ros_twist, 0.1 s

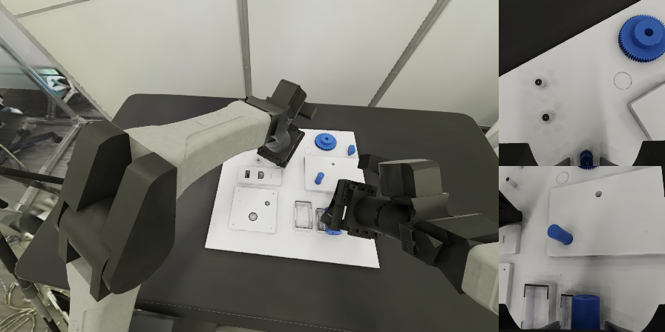R 282 -150 34, 51 26 -82, -2 -95 -32, 51. L 445 -19 22, 42 -25 -87, -51 -86 0, 33. Camera 123 10 512, 53 8 -84, 8 -100 -4

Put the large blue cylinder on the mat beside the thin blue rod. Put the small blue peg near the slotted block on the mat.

right_twist: {linear: {x: 0.001, y: 0.001, z: 0.003}, angular: {x: 0.01, y: -0.02, z: 0.00}}
right_gripper: {position: 0.052}
left_twist: {linear: {x: -0.004, y: 0.002, z: -0.001}, angular: {x: 0.00, y: 0.00, z: 0.00}}
left_gripper: {position: 0.032}
